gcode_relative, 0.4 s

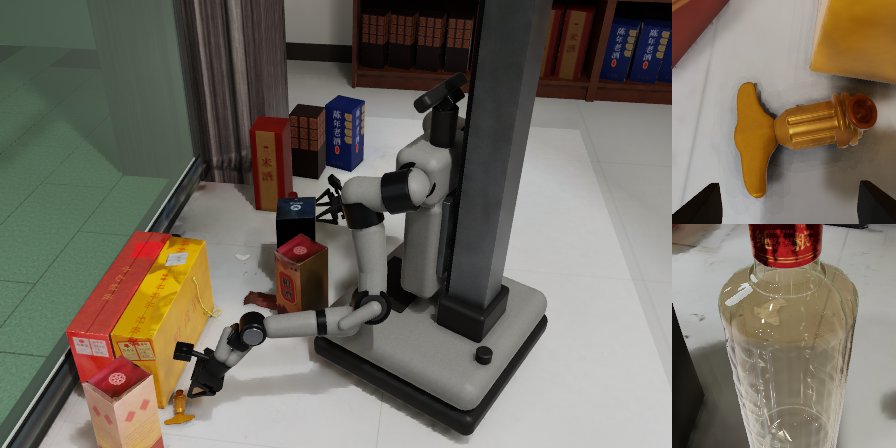R 568 -195 153, 71 65 -29, 68 -74 0, 90. L 361 562 109, 53 38 -76, 60 -80 2, 48. Base. Camera -606 1258 1379, 50 -66 -56, -80 -60 0

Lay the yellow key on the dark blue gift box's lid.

T1 G91 G1 X-4.6 Y-3.5 Z0.6 A-0.1 B0.2 C0.0 S90.0
T2 G91 G1 X-0.7 Y-0.4 Z-0.6 A-0.1 B0.2 C0.1 S48.2
